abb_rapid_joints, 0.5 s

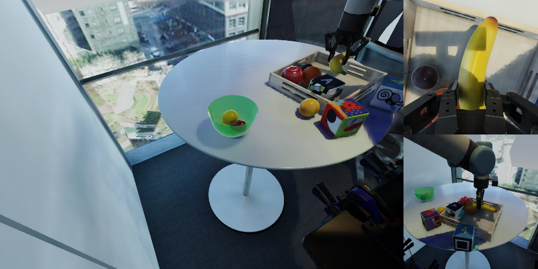R joints -211 -69 97 -118 -90 36, 578 -197 97, -1 0 -100, -92 -38 1, 32. Camera 150 525 463, 66 -24 -72, -42 -90 -9
MoveAbsJ [-211.4,-68.8,97.5,-118.4,-90.2,36.1], vmax, fine, tool0;
g_MoveTo 32.0;

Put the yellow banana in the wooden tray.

MoveAbsJ [-211.4,-66.6,99.7,-122.7,-90.2,36.1], vmax, fine, tool0;
g_MoveTo 0.3;
